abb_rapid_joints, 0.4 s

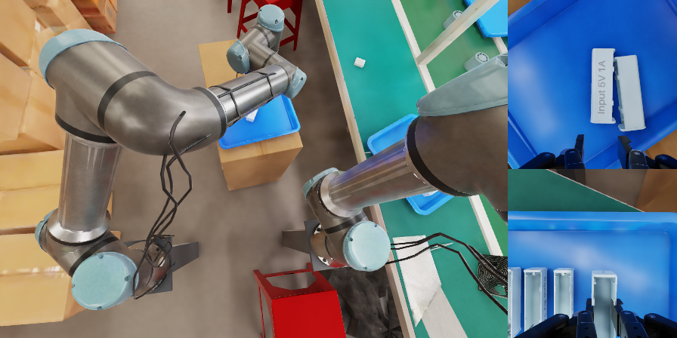R joints 20 -87 126 -128 -90 -4, 268 -659 85, 0 1 -100, 91 41 0, 23. L joints 44 -44 73 -119 -90 -19, 615 -138 7, -1 1 -100, 44 90 0, 40. Camera 68 -3 764, 27 -9 -96, -11 -99 6
T_ROB_R: MoveAbsJ [19.5,-87.4,126.0,-128.3,-89.9,-4.2], vmax, fine, tool0;
T_ROB_R: g_MoveTo 22.9;
T_ROB_L: MoveAbsJ [44.1,-43.9,72.8,-118.6,-90.2,-19.3], vmax, fine, tool0;
T_ROB_L: g_MoveTo 40.1;

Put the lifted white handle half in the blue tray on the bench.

T_ROB_R: MoveAbsJ [19.2,-86.4,126.5,-129.9,-90.0,-4.0], vmax, fine, tool0;
T_ROB_R: g_MoveTo 0.0;
T_ROB_L: g_MoveTo 39.8;
